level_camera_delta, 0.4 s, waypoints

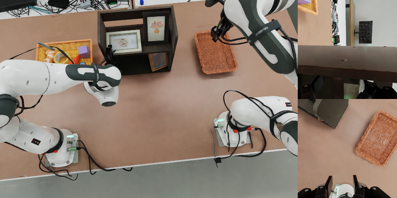R 294 639 487, 0 100 0, 80 0 60, 43. L -226 870 573, -7 19 98, -1 -98 19, 75. Camera 1113, -1 95 31, 100 1 0

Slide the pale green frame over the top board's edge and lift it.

R500500500500500500499 L504517468498498500499
